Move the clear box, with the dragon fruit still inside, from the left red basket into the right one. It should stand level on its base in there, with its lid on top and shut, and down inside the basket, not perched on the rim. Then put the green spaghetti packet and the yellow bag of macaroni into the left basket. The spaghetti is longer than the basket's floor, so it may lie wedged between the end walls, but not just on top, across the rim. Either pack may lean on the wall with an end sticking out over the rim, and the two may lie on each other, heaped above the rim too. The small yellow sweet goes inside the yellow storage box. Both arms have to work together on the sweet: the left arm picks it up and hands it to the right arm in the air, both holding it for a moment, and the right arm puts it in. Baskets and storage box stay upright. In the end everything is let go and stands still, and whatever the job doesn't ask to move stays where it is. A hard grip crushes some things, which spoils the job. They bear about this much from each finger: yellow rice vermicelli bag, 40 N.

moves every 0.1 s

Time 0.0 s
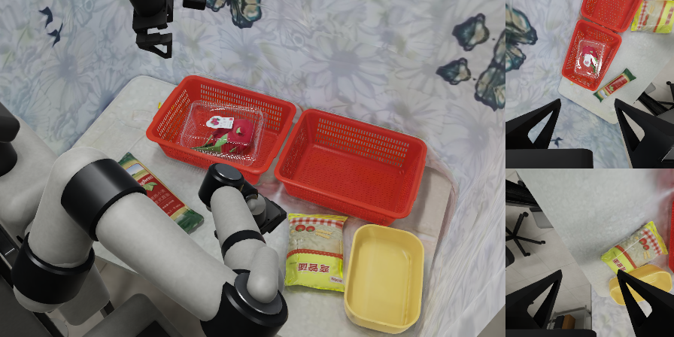C552 R498732387502600497573501568089e496643314 L455665467521595523505522403089e371610446

R497498509501499499500 L499508507501497501500
R493497517502497499500 L498516514501495501500
R488493533505494498500 L496530526501491501500
R484491543506493497500 L494540534501488501500e508503500
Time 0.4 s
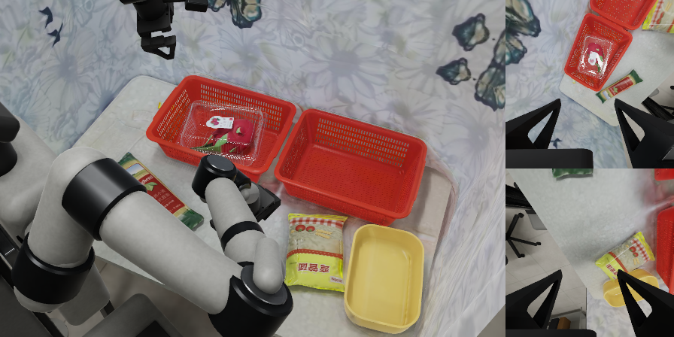C552 R495730396505600502570496571089e498646319 L453673475517595526514524404089e373612447

R478491553507491496500e511509541 L489550542500488501500e508506502
R475492558507490496500e509509548 L490546543500490500500
R474492561508490496490 L489543543498493497500
R473494562508490496490 L483551543495495498500
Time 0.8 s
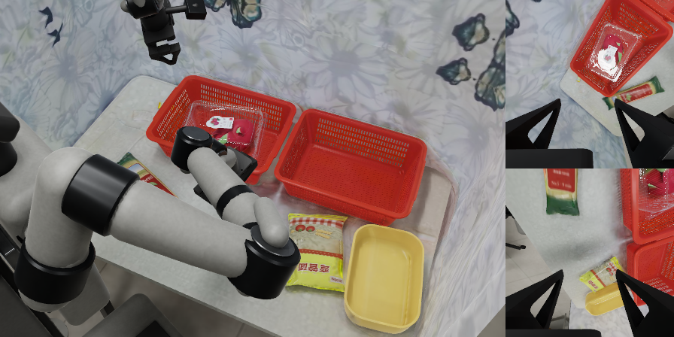C552 R485727418509599512560485579082e501651337 L448692492514595528525524406089e375617450

R472498560508491495484 L477553543492496497500e496521512
R471501559508491495490 L477547546492498495500e495519509
R467506557508490496480 L474545544491501493500
R468508557508491496486 L472546543489503492500
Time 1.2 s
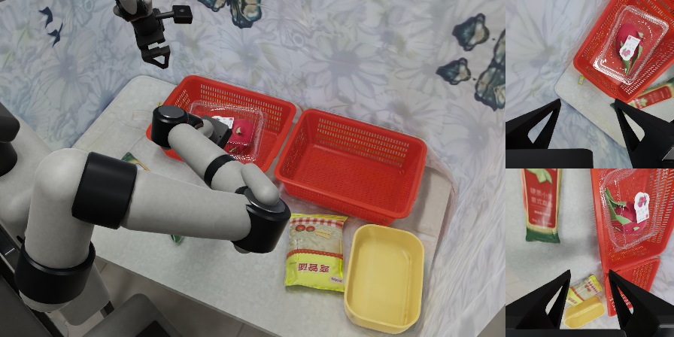C552 R474728442514596525548471583057e499658357 L439711511521596517526511404089e373626454

R465513554507491497475 L470543539488504493500
R462516552506491497483 L472537536489505493500
R464517545505492497475 L483525524492505494500
R467516539505493498486 L488517515495503496500
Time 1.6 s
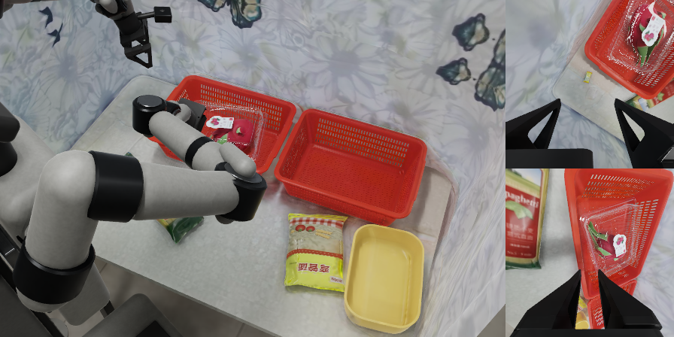C552 R462733462516592535538462584023e491665374 L427724524529596504521498402089e373634458

R477513527504495499486 L501508503497502496500
R484510517502496500495 L505502499498501498500
R493506507 L504499499
R498504501 L503498499
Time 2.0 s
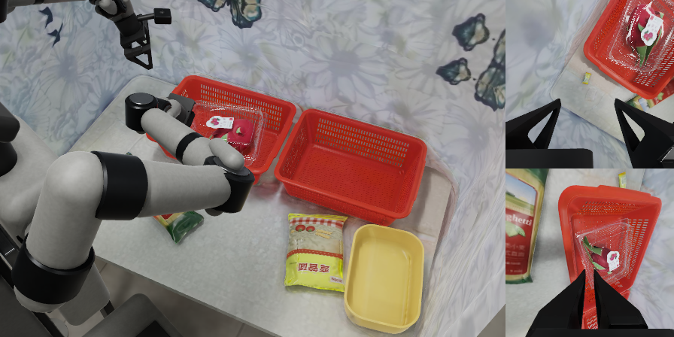C552 R457735468515591538534459585013e487669379 L428726525531595502520495402089e374636458

R499503499 L502498500
R499503499 L501498500
R500503499 L501499500
R500503499 L500499500
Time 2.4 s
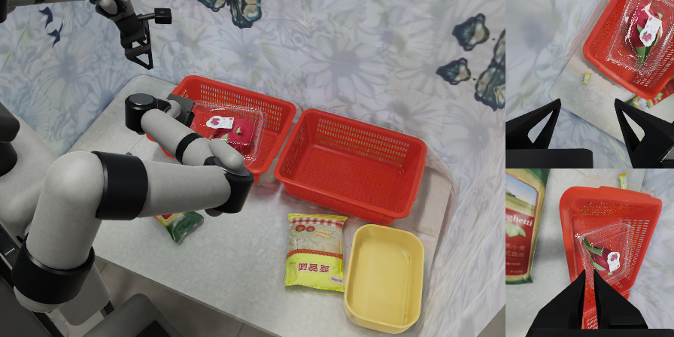C552 R456736468514591538534459585013e486669379 L428726525531595501520495402089e374636458

R501502499
hold
hold
hold
R500516502495501502500
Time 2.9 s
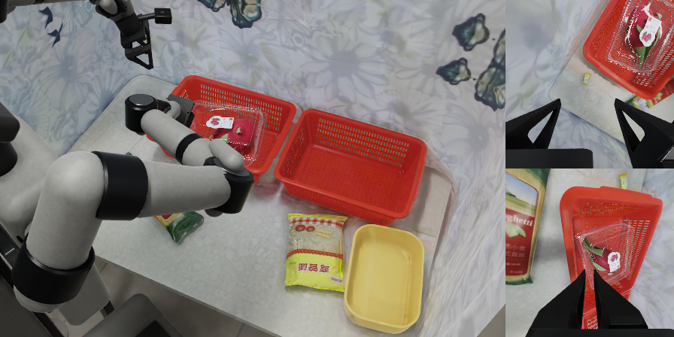C552 R457737469515592537534460585013e486669379 L428725525531595501520495402089e374636458

R499533503490501504500
R496537501488501505500
R493531501490500506500
R493522501493500505500
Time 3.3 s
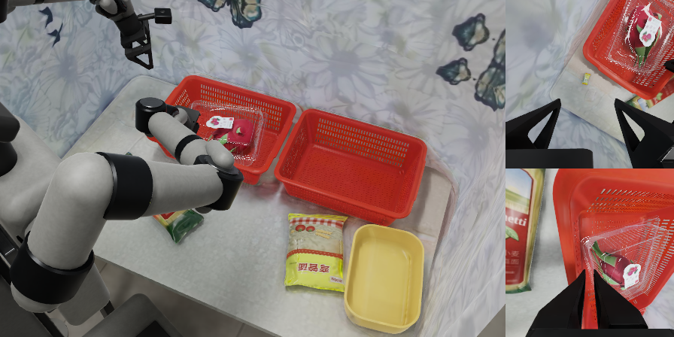C552 R457751469511596525535472589013e482673383 L428725525531595501520495402089e374636458

R495516499495501503500
R497507503499501501509
R498503506502500501509
R499503507503500501514
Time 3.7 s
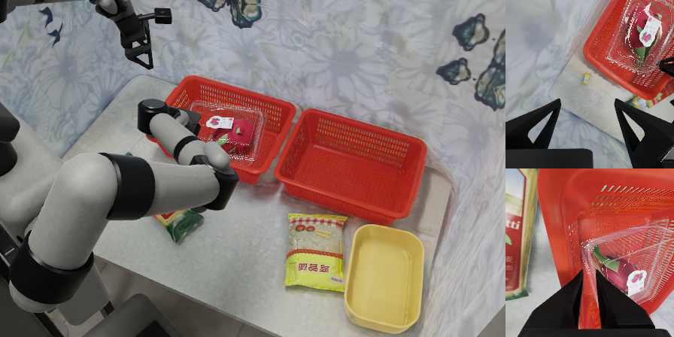C552 R457753471511596525536473589020e480675384 L428725525531595501520495402089e374636458

R501504507503500500510
R502504506502501500514
R502504507503501500510
R502504507503500499513
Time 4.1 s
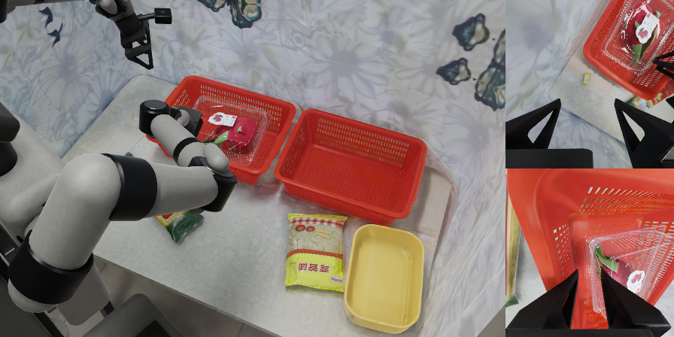C552 R458754475512595530535467588038e479677385 L428725525531595501520495402089e374636458

R503504507503500499509
R503496504503501499500
R502489501503501500496
R512487498504501499504
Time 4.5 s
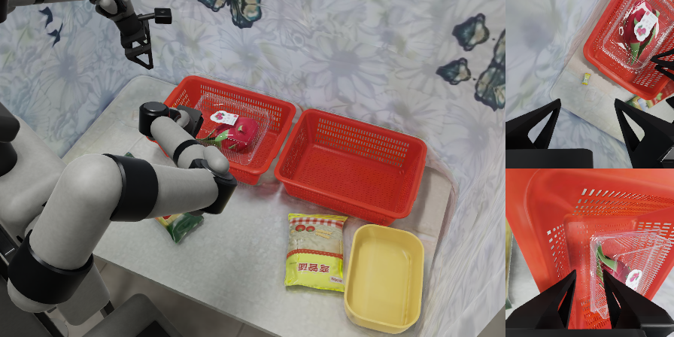C552 R458753476513593534534463586043e479677384 L428725525531595501520495402089e374636458

R521487499504501498505
R535490503502502498530
R539491509502501499526
R533496510501501500533
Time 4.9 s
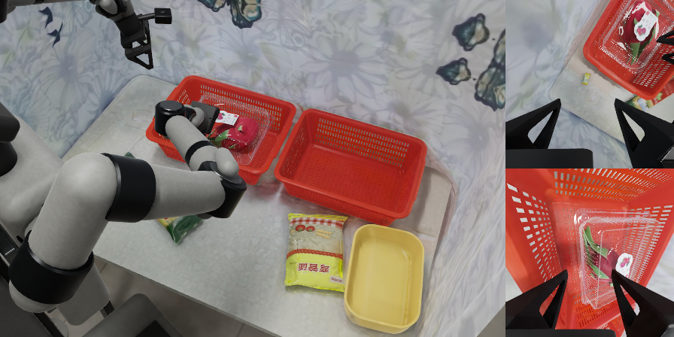C552 R468750477514592538534460585071e483675381 L428725525531595501520495402089e374636458

R526503507500501500520
R513508504501501500511
R506508502502501499500
R499509501503500499500
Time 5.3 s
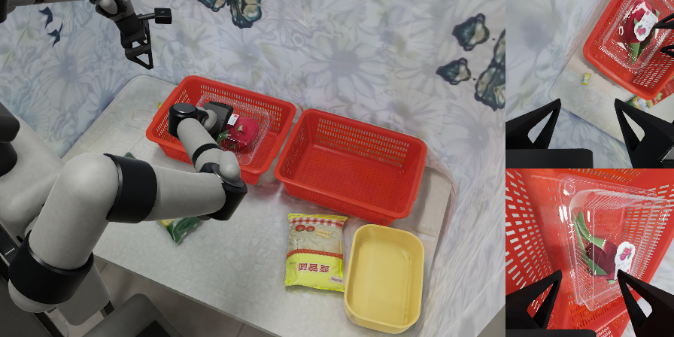C552 R475753479517590539534457584089e483676381 L428725525531595501520495402089e374636458

R499506503505500499500
R498504502
R497503499
R497503498
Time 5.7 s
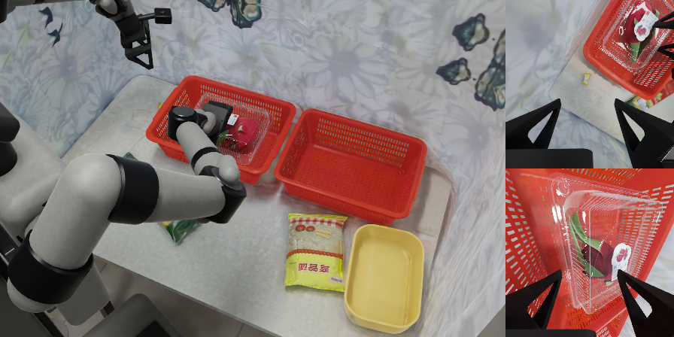C552 R476753480518588543533453582089e483678380 L428725525531595501520495402089e374636458

R498503498
R498503498
R498503498
R498502498
R498502498
R499502498
R499502498
R500502499
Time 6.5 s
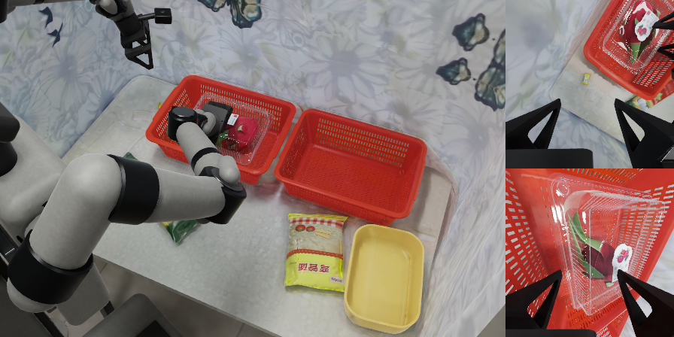C552 R475753480518588543533453582089e483678380 L428725525531595501520495402089e374636458

hold
hold
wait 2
R500502501502500499500
R500503502505500498500
